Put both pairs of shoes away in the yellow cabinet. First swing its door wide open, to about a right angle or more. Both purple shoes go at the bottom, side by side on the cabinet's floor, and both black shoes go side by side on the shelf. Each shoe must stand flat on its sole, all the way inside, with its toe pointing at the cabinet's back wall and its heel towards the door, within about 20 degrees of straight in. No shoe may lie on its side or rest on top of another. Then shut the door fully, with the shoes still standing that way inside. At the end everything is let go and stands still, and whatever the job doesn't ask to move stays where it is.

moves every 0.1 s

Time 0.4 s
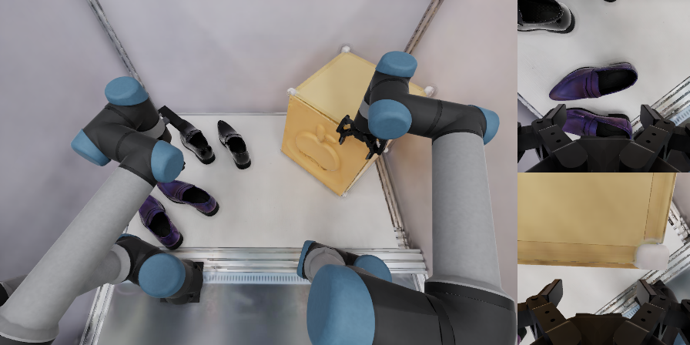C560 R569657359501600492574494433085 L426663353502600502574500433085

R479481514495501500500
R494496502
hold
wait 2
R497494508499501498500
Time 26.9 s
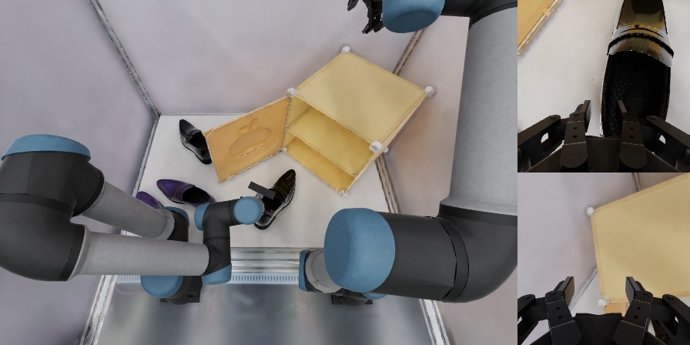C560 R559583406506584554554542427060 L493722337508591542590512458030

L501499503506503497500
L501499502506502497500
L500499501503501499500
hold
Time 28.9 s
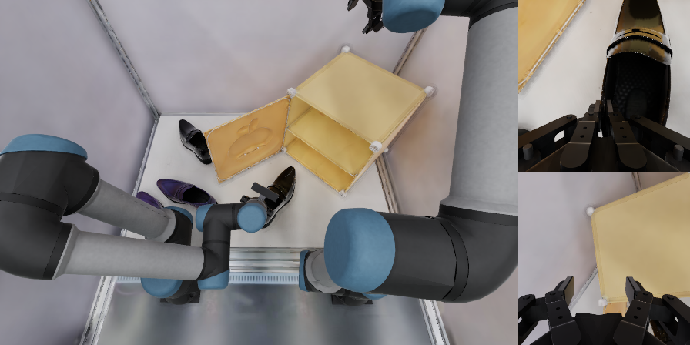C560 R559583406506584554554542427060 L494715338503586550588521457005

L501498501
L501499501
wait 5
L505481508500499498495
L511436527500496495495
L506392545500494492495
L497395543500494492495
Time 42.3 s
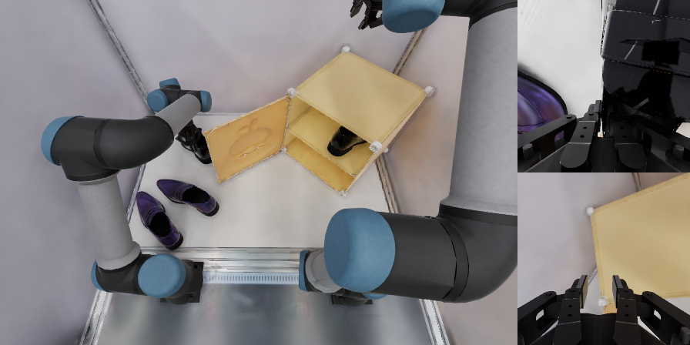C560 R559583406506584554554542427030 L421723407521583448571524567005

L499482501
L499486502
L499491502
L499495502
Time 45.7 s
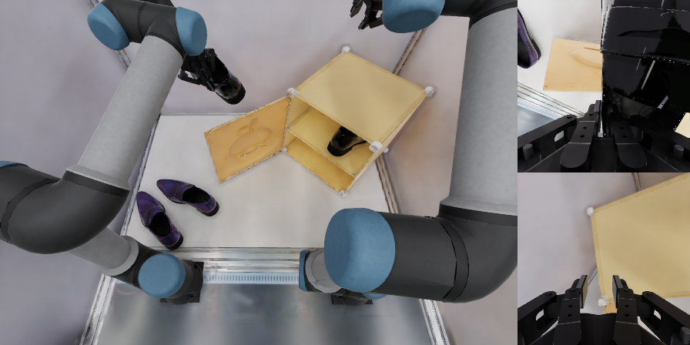C560 R559583406506584554554542427030 L466624390541590486574476563005

L585526414503545499495
L579529402504548498495
L566530398503548497495
L549529406502544497495
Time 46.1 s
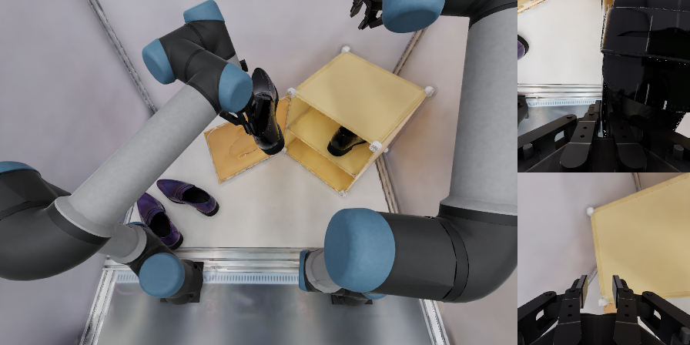C560 R559583406506584554554542427030 L493634355529590468596472510005

L532524423501535497495
L517516450501523498495
L506507477501510499495
L500501495
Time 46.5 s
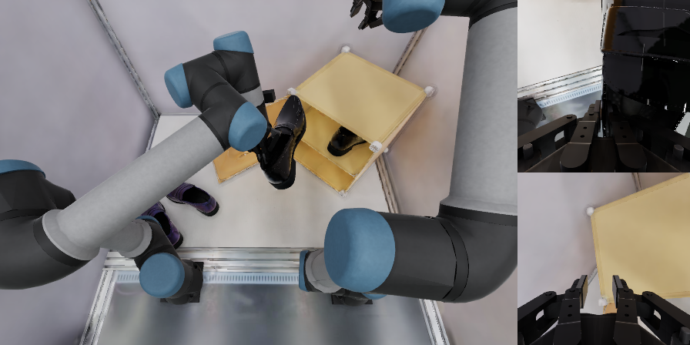C560 R559583406506584554554542427030 L500640338522590462594470484005

L499500500
hold
hold
L501521507500502503495
L504572521501509512495
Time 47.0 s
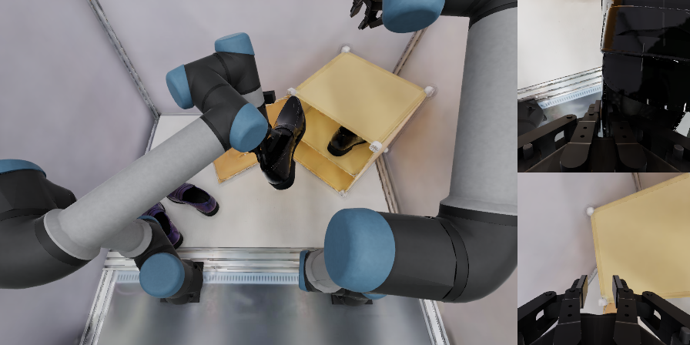C560 R559583406506584554554542427030 L500645340518591462595473482005

L500637534501517524495
L498608525501514519495
L484625520499518522495
L468636514497523525495
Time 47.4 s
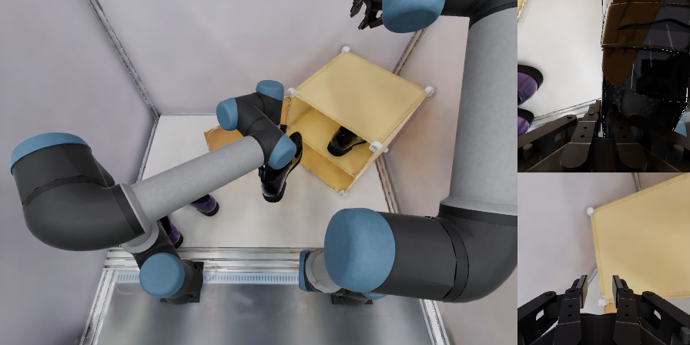C560 R559583406506584554554542427030 L497689349485591462592499462005

L470618511497519522495
L466588503497516517495
L473559499497512512495
L477548499497510510495
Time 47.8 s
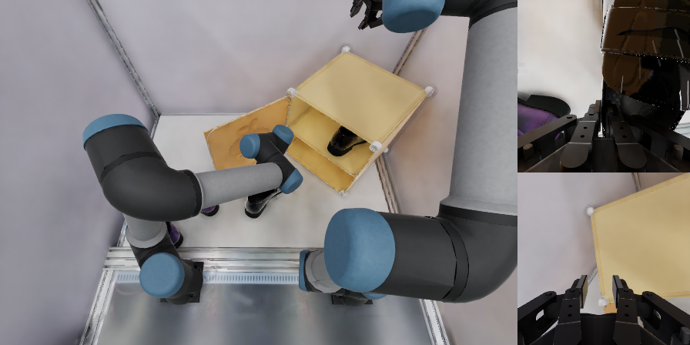C560 R559583406506584554554542427030 L485722351458583465580517443005

L494512500499503503495
hold
hold
hold
hold
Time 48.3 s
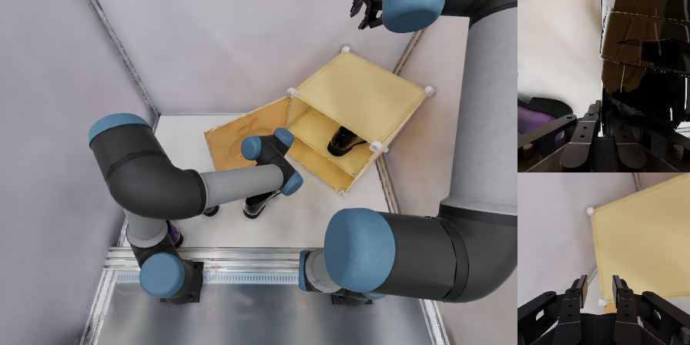C560 R559583406506584554554542427030 L485724351456583465579517442005

L499501500498500497525
L499501500496500495525
L499503501502499492525
L500505501508498492513
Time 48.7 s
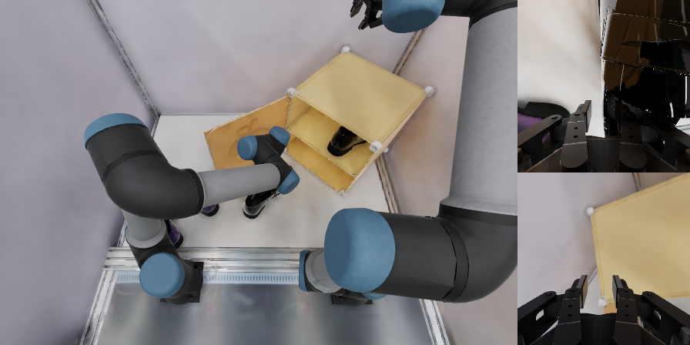C560 R559583406506584554554542427030 L485725351462586465581512442029

L500503501509498495500
L500501501509500494500
L500499501512502492500
L500499501515503489500
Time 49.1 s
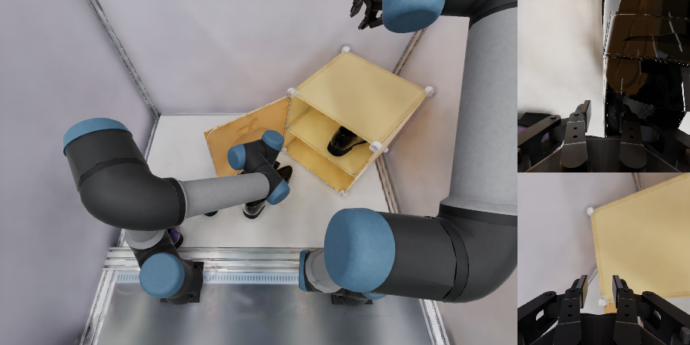C560 R559583406506584554554542427030 L485726351470593477582512444030

L501499501515502490500
L501499501515502490500
L501499501516502490500
L500499500516502489500
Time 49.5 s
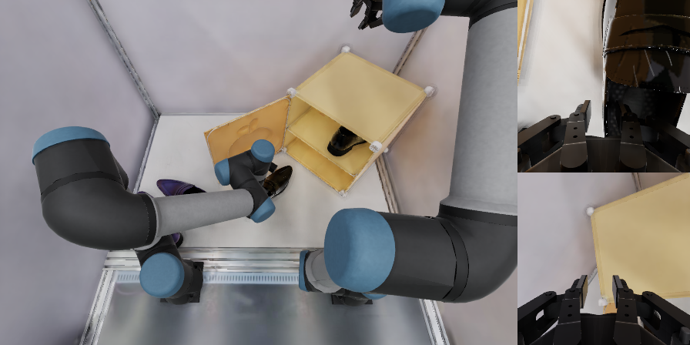C560 R559583406506584554554542427030 L485726352483598497582513444030

L500499500515502489500
L499497499515502489500
L499496498515502490500
L498495497515502490500
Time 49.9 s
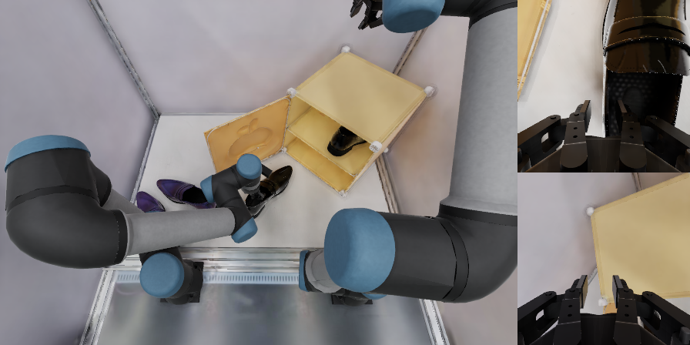C560 R559583406506584554554542427030 L485725352497599517582512444030

L499496497515502490500
L498496498515502489500
L499496498516502489500
L500497500512502492500
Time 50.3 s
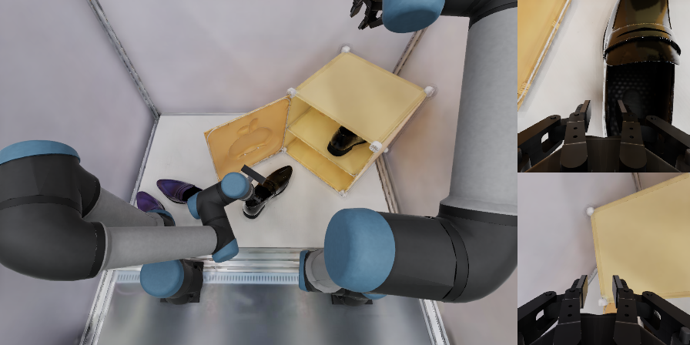C560 R559583406506584554554542427030 L485724351510593535582512444030

L501498501508501495500
L501499503505501496500
L501499502506501496500
L501500502506501496500
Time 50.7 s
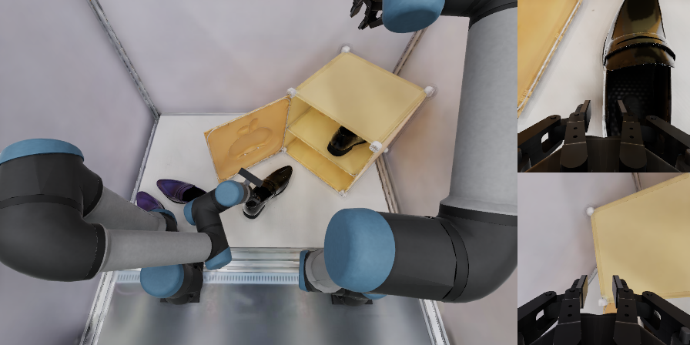C560 R559583406506584554554542427030 L485723352516589542582512444030

L501500501504501498500
hold
hold
hold
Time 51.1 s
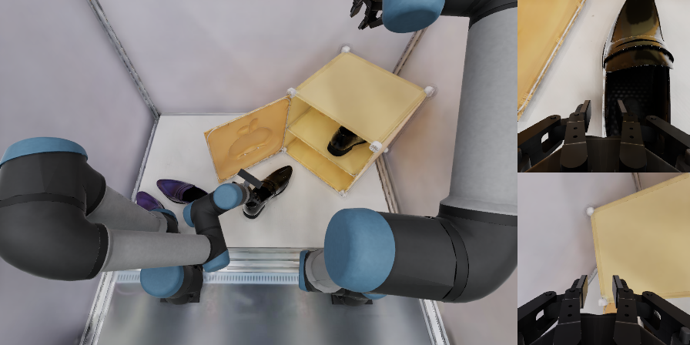C560 R559583406506584554554542427030 L486723352518588545581512443030

hold
L499501500501500501470
L499500500502500502470
L500500500503500504472
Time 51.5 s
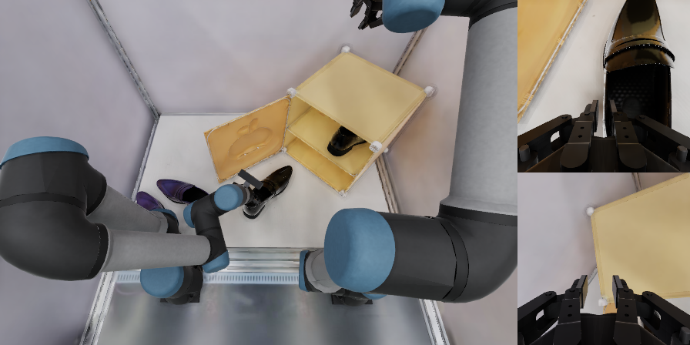C560 R559583406506584554554542427030 L485723352516587546581514443008

L500500499504500506487
L501499499504500506500
L501498500504500505500
L501492501502499503500
